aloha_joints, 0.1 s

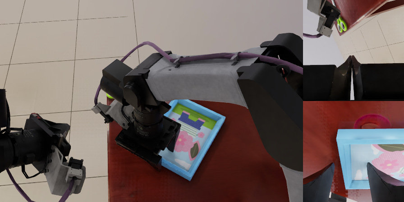R joints 44 116 80 -53 0 -9, 247 -28 15, 2 1 -100, 80 -60 1, 54. L joints -3 58 29 -22 39 118, 277 165 112, 47 -65 -60, -47 39 -79, 0. Camera -85 27 653, 61 -6 -79, -10 -100 0
[-0.052, 1.005, 0.509, -0.377, 0.673, 2.063, 0.00, 0.775, 2.016, 1.395, -0.923, 0.005, -0.151, 0.62]

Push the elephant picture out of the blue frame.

[-0.054, 1.005, 0.498, -0.379, 0.670, 2.057, 0.00, 0.779, 2.026, 1.387, -0.916, 0.005, -0.146, 0.62]
